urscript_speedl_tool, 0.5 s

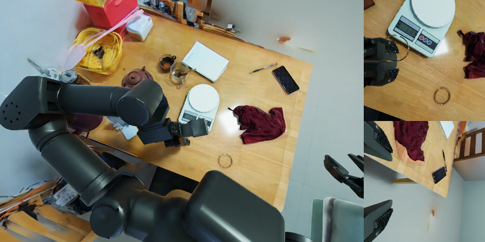R 596 583 -1, -6 59 80, 100 4 4, 82. L 13 617 66, 34 94 5, 15 0 -99, 3. Camera 700, -1 98 21, 100 1 0

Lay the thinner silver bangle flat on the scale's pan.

speedl(in_tool([0.000, 0.000, 0.000, 0.00, 0.00, 0.00]), a=5) # right
rq_move(0) # right
speedl(in_tool([0.148, -0.210, 0.056, 0.00, 0.00, 0.00]), a=5) # left
rq_move(255) # left
